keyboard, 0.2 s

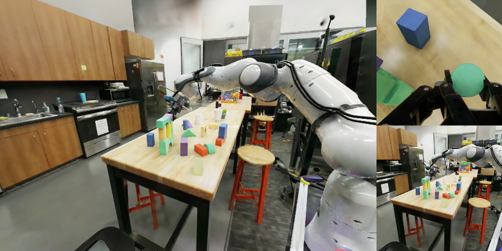R -151 280 874, -56 79 -23, -36 2 93, 34. Camera 373, 0 31 95, 100 0 0

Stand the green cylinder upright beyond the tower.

> x34
